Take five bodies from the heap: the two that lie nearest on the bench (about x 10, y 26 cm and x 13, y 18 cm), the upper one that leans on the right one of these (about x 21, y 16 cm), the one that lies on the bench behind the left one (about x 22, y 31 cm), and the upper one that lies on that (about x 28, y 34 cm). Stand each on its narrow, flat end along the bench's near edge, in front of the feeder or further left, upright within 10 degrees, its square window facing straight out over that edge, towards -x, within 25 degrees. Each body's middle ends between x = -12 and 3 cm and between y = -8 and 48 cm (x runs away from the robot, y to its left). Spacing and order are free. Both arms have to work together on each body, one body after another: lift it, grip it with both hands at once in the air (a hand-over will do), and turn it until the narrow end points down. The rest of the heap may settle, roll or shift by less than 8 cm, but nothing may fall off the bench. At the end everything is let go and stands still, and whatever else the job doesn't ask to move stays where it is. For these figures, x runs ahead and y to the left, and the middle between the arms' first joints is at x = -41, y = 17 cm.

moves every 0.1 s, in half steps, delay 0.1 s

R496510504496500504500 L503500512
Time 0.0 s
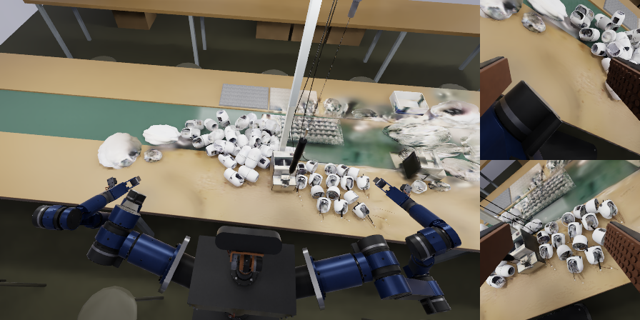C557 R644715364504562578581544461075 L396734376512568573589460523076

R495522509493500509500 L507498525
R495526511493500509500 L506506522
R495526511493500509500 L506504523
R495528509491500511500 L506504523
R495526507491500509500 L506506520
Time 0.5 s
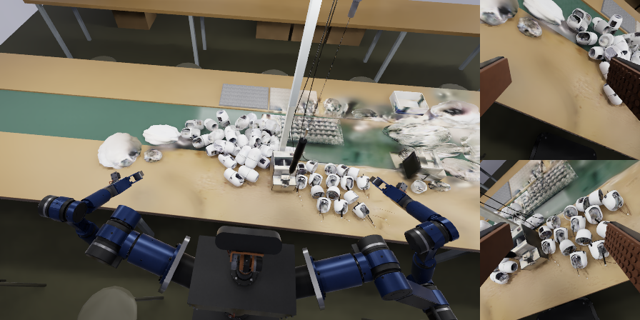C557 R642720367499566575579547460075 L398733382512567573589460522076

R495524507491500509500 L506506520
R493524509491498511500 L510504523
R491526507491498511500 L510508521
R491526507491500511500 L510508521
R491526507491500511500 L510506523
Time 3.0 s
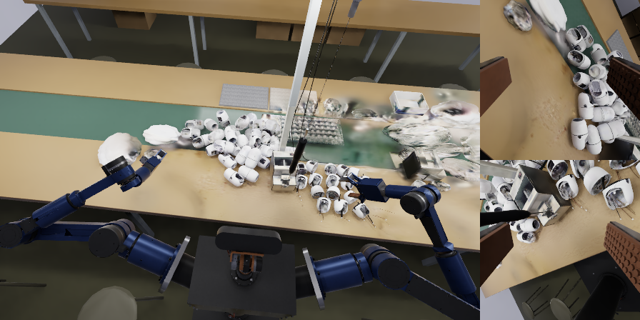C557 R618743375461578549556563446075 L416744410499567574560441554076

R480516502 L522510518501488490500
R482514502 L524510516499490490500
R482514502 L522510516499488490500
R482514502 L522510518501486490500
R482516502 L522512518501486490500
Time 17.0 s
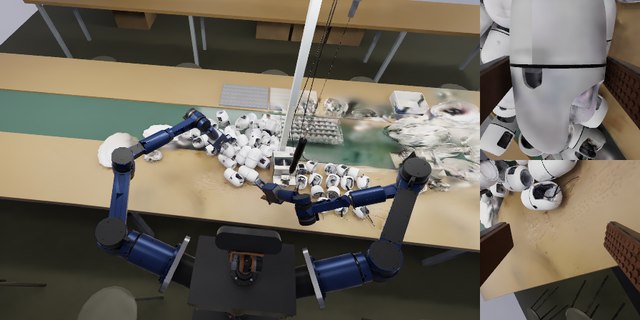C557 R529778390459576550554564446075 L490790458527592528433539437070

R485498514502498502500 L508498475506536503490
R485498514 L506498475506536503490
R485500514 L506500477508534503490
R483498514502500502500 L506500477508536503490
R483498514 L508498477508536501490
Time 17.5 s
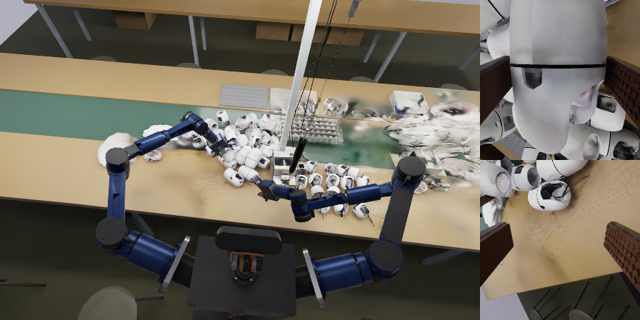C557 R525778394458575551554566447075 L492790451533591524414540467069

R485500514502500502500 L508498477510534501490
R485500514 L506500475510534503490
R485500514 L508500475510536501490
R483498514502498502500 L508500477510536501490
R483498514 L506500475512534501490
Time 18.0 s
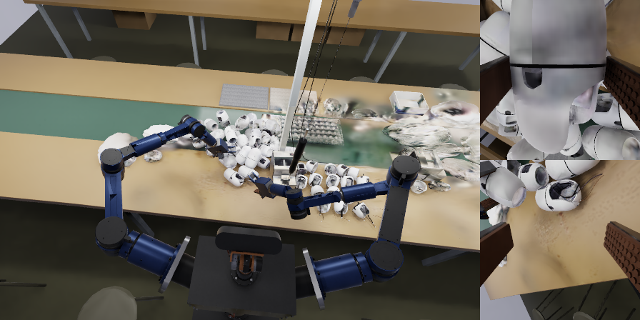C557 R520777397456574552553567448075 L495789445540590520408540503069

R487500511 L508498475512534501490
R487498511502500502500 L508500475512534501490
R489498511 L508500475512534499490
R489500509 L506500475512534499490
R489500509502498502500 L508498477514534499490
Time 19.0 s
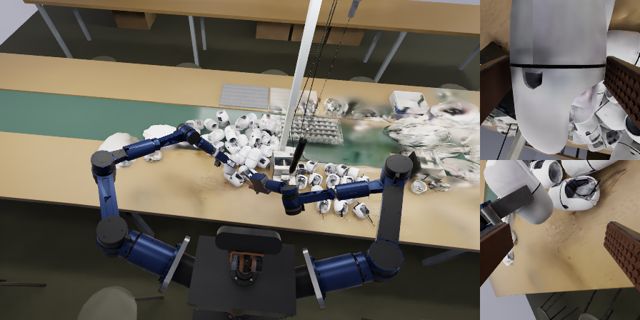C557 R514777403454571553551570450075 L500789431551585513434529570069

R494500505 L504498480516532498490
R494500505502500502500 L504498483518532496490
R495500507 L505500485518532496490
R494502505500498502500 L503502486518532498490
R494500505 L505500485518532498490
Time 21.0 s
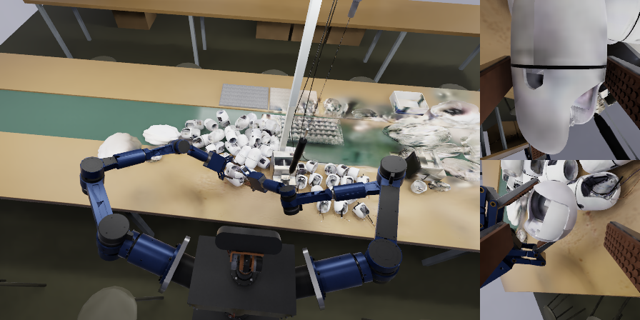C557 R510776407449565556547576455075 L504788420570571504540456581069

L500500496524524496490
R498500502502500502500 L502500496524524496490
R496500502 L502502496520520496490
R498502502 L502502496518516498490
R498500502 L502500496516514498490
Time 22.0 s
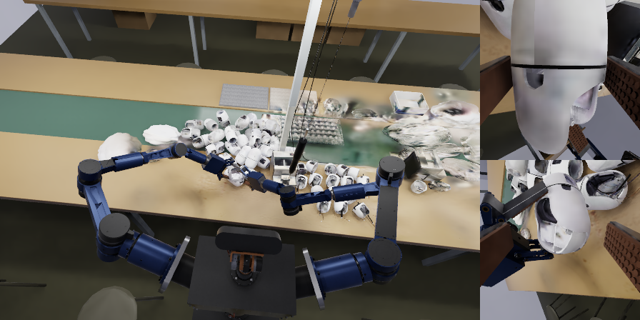C557 R509776408447563557545578456075 L504788418575566503558433547069

hold
R492504505507496485500
R485508508513492471500
R478508504513490469500
R482510506513490469500
R483512510508494479500
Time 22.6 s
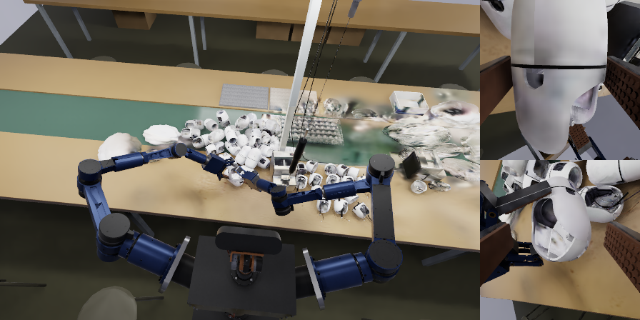C557 R507778410458567561563570466075 L504788418575566503558433547069

R483516512503498492500
R487518515503498494500
R489520515503498494500
R489520515501498494500
R487520515501498492500
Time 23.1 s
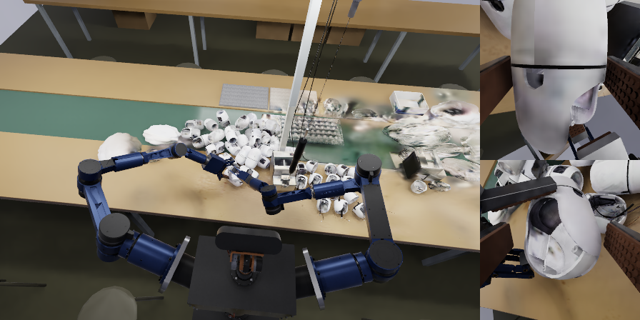C557 R503782414463569562570565470075 L504788418575566503558433547069

R487518515503498492500
R491512507
R498504500500498500493
R500500500500498500493
R500500502500500500487
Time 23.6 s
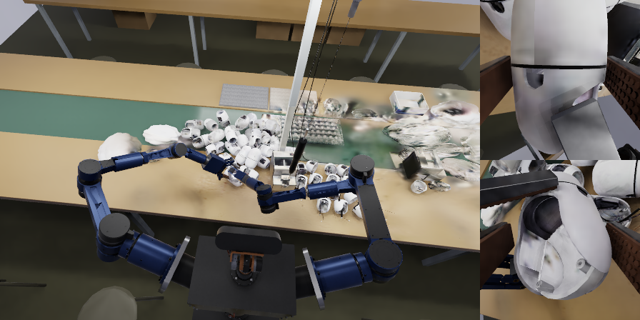C557 R501786416465570563573562471072 L504788418575567504558433547069

R500500500500500500487
R500500500500500500487
R500500500500500500493
R500500500500500500493
R500500500500500500493
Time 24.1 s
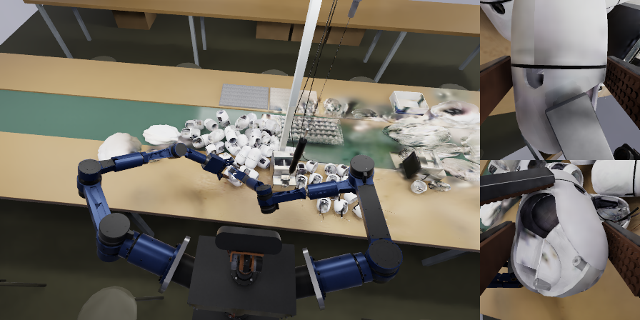C557 R502786416465570562573562472068 L504788418575567504558433547069

hold
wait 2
L500500498500500500514
L500500500500500500506
L500500500500500500505
hold
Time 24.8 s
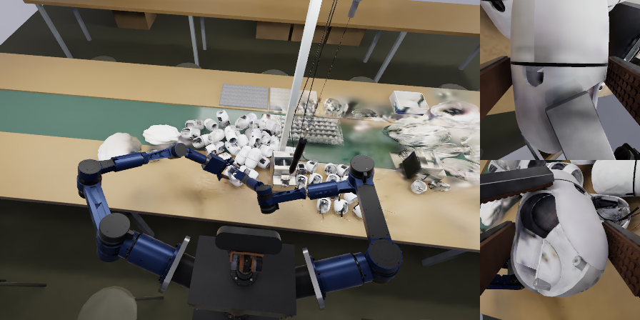C557 R501786416465570562573562472068 L504788418575566503558433547073

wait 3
R510506497 L491496507
R517514492 L481492512
R521516492 L477490514
R517514486496506502490 L479494516498498498500
R512514481493510507490 L480496518496496498500
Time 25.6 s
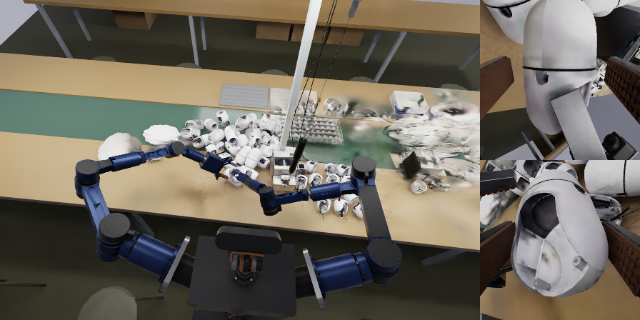C557 R504788415465570562573562471068 L501787419575566503557433548073

R502514478489514509490 L480500520488484499500
R498512476485520512490 L484502522482476500500
R494508477485522512490 L488508521480474498500
R492508477485520512490 L490510523480472498500
R489508475485520512490 L492512523478472498500
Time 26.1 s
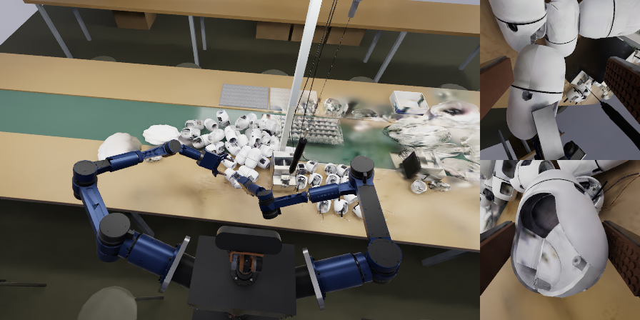C557 R505792409469574559560564452068 L497787425575566507546441566073

R491508475485520512490 L494512523478472498500
R489508475485520512490 L494514523480470500500
R492508477485522512490 L496516522480470500500
R489508475485520512490 L496514520480472498500
R489508475485520512490 L496514522480472498500
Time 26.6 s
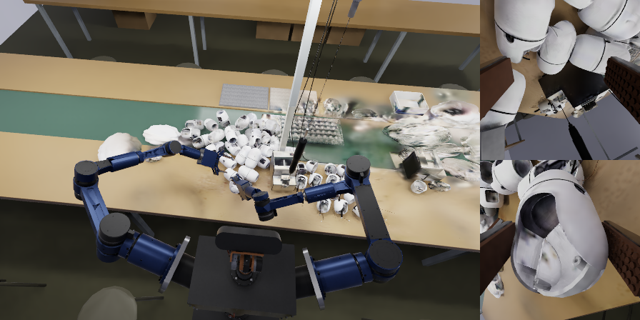C557 R503794402471579554540561432068 L495790432572567515522457588073

R492508477485522512490 L496514522478470498500
R491508475485522512490 L496514522480470498500
R491508475485520512490 L494514523480470498500
R490508477485520510490 L496514520480470498500
R492506479485522510490 L496514519482470500500
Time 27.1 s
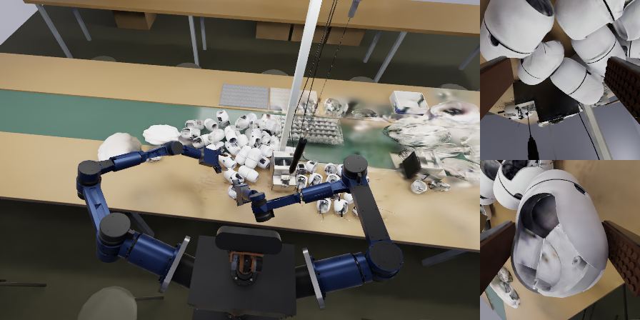C557 R501797395473584548518553417068 L493795438568570521493477597073

R492506477485522512490 L496512519482470500500
R492508479485522512490 L498510518482470498500
R492508483485522510490 L498508516480470498500
R494508484485522510490 L497508514480470498500
R494508484485522512490 L499506514482470498500
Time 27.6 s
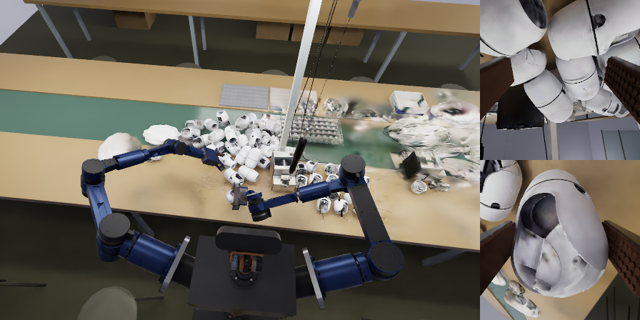C557 R499799390475588541493540409068 L492798443561574527462497593073

R495506486485522510490 L499506510482470498500
R495506490485522510490 L499506510484470498500
R495506490485522512490 L499506510484470498500
R497508492485522510490 L499504510482468498500
R497508494487522509490 L501504508482468498500
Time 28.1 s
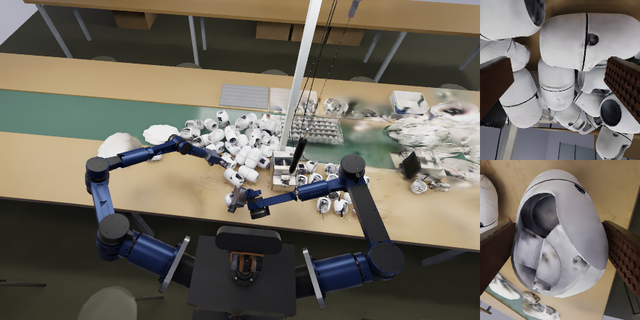C557 R497801386473591533470524408068 L491800446554578531435514575073

R497506492487522509490 L501504508484470498500
R499506492485522510490 L499502508484470498500
R498506496485522510490 L499502506482468498500
R498506498485522508490 L501502506484468498500
R500504498487520507490 L503502506484470498500
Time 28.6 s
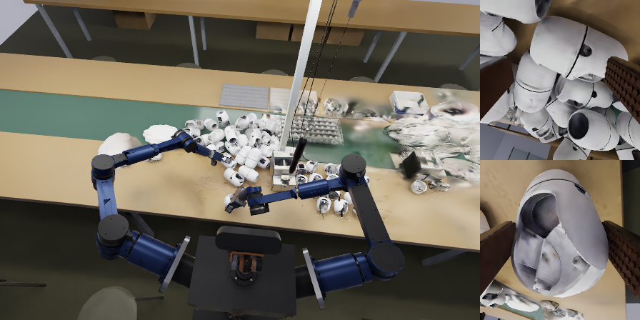C557 R496803383471592526450508414068 L490801448545583533416527547073

R500504498491514507490 L500502504484470498500
R500506498494508503490 L500502504483468496500
R500504498 L502502504483468496500
R498504498 L500502504484468498500
R498504498 L500502504486468497500
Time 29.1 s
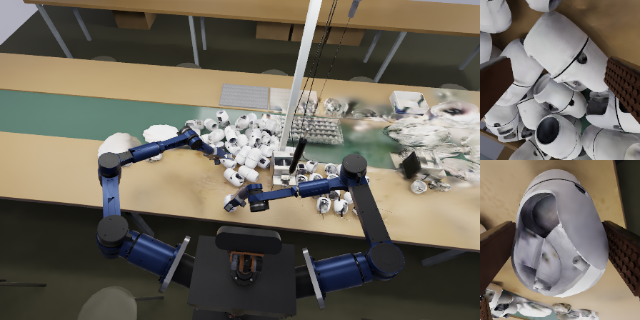C557 R496804384470593523441501419068 L490802449537587532407535513073

R500504498 L500502504485466495500
R500504500 L500502504483466496500
R500506500 L500502504483468496500
R500506498 L502502502487474495500
R500504498 L500502502490478497500
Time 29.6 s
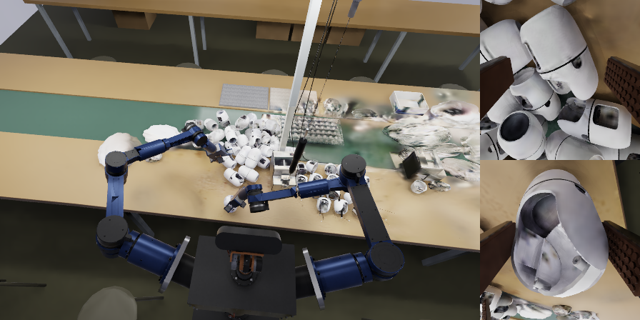C557 R496805383470593522441501419068 L489803451531590530410538478073

R498504498 L500502504490478497500
R498504498 L502500504496488498500
R500504498 L500502502
R500504500 L498502502500498500500
hold
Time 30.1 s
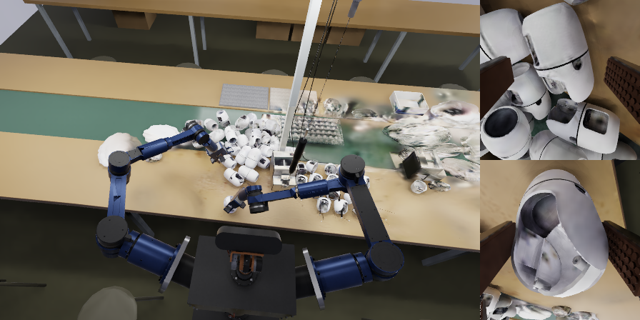C557 R496806383470593522441501419068 L490803451529591529414538465073

hold
hold
hold
R500500500500500500514 L502510504496486496500
R500500500500500500508 L507522507491472493500
R500500500500500500506 L509524507491470491500
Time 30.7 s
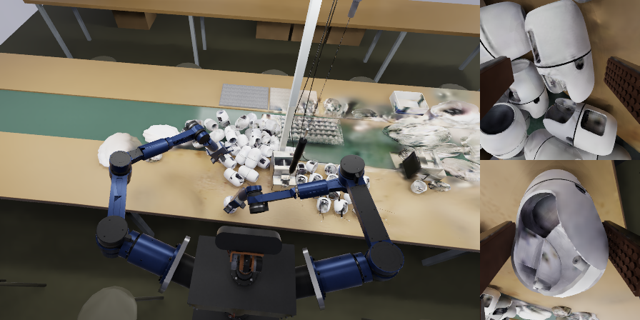C557 R496806383470593522441501419070 L490804452528591529419539457073

L507524505491468491500
R504492498 L505526508493480495500
R506482495 L509526507498494498500
R506478497 L509526507498494498500
R506478497 L509526507
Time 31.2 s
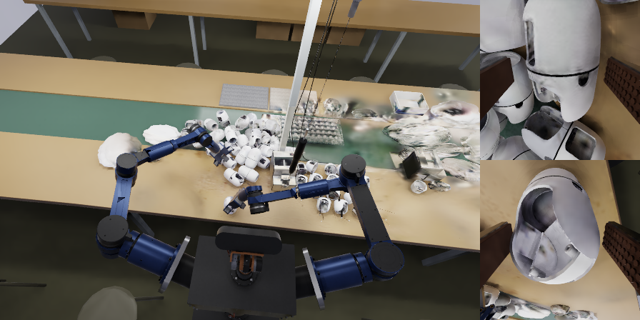C557 R496804382470593522442501419073 L492811455528592529431540440073

R508480495 L507526505498496498500
R508480497 L507526505498494498500
R506478497 L509526507498494498500
R504486498 L506518503
R504488498 L502506500500500500493
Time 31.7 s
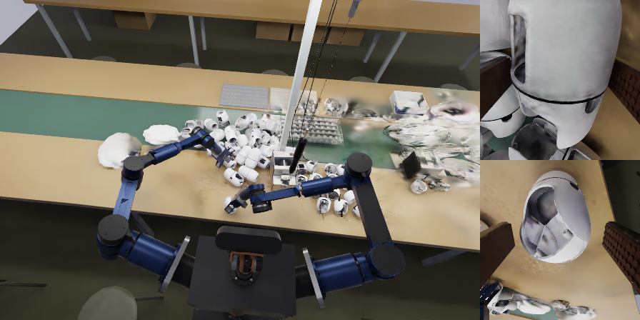C557 R498799381470593522442501419073 L494818457528592529435540436073

R506482497 L500500500500500500493
R506480497 L500500500500500500487
R506482497 L500500500500500500487
R506482495 L500500500500500500493
R506480495 L500500500500500500493
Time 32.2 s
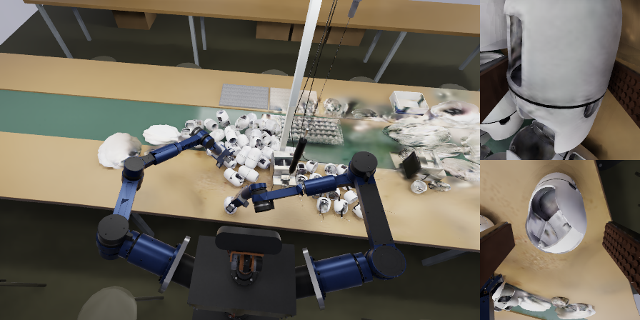C557 R499795380470593522442501419073 L494818457528592529435540436070

R507480505 L498488498500500500493
R506482516 L498476496
R506484518 L496474496
R506484516 L496472498
R506482516 L494472499
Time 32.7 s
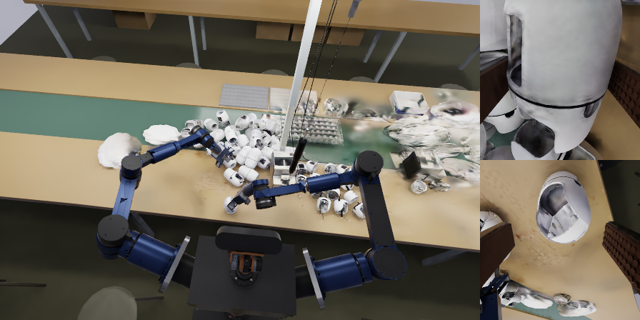C557 R501790381470593522441500419073 L493814455528592529435540436070

R506482518 L496472496
R506484518 L496472496
R503488512 L496480498
R503490508 L498486500
R503492508 L498486500
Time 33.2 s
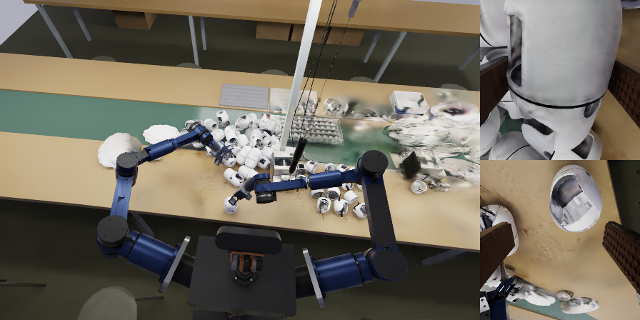C557 R502786385470593522441501419073 L492808455528592529434540436070

R501496506 L498492500
hold
hold
hold
L505494491502510502490
L510488481504520502490
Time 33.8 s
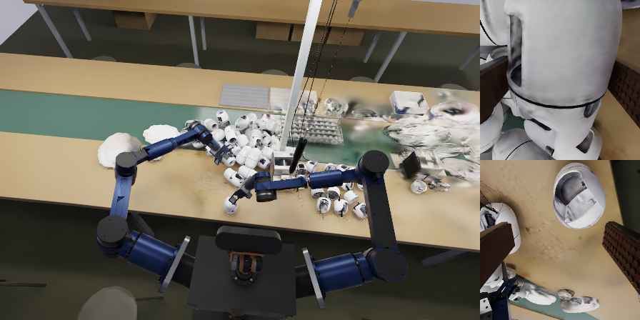C557 R503786386470593522441501419073 L492807454528592529433540437070

L510486479504520500490
L506486481506526501490
L508486481508534501490
L508484481508534499490
L508486479508534499490
